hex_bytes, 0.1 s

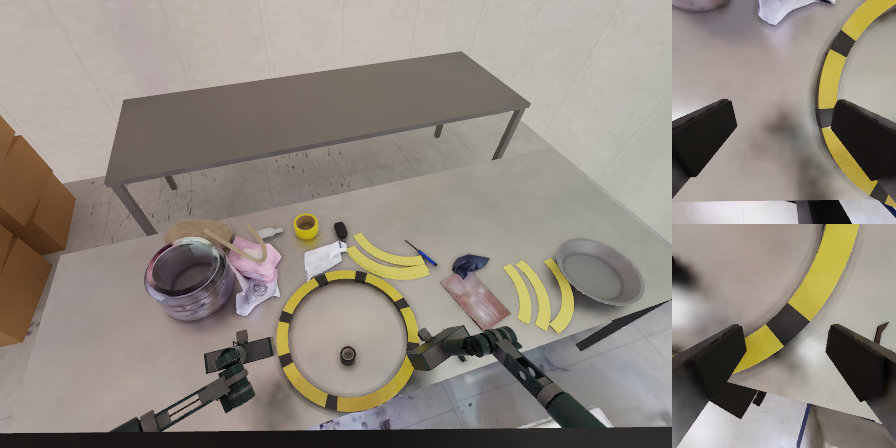R 245 964 324, -22 93 29, 86 4 51, 66. L -241 894 294, -11 93 36, 96 1 26, 76. Base. Camera 1034, 0 77 64, 100 0 0

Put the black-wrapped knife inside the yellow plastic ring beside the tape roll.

7469947FE7D08068262DB8008008008008008000CF800800800
